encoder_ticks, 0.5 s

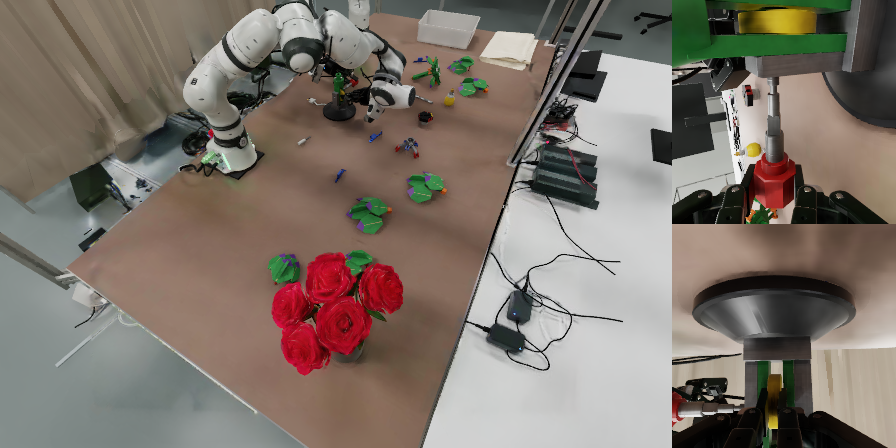R joints 23 54 25 -90 33 92 40, 216 -26 90, -93 14 -33, -15 -99 0, 12. L joints -144 36 50 -136 51 129 -49, 201 94 98, 90 11 -42, -43 6 -90, 33. Camera 859 -1159 866, -32 51 -80, 86 50 -3
2313,2661,2328,1023,2428,3093,2505,12,405,2456,2619,499,2623,3516,1486,33

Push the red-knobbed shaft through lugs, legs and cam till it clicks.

2313,2661,2328,1023,2428,3093,2505,0,424,2483,2601,541,2592,3505,1508,0
